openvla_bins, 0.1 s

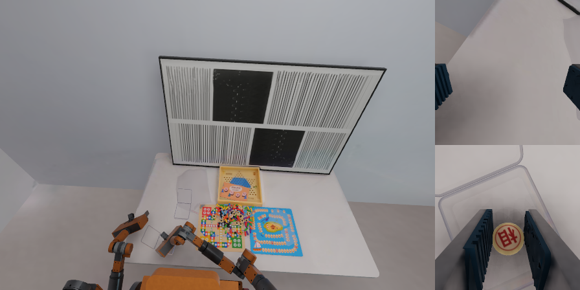R -291 543 1130, -43 39 81, 59 -56 58, 23. L -459 421 1177, 3 -12 99, 91 -41 -8, 88. Camera 1239, 3 -70 -71

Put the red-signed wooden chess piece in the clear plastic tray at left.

127 132 129 128 128 128 38 128 128 128 128 128 128 255
